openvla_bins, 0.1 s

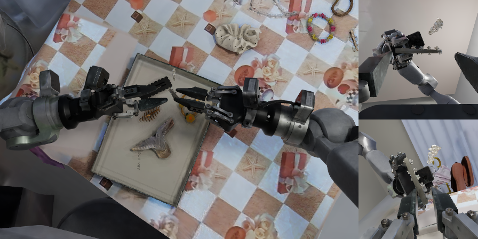R 1 -46 941, -97 -24 -1, 20 -85 50, 20. L -40 -47 928, 97 -17 -19, -23 -24 -94, 76. Camera 1107, 0 -19 -98

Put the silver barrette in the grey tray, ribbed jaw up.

128 128 128 128 128 128 0 132 127 128 126 129 126 223
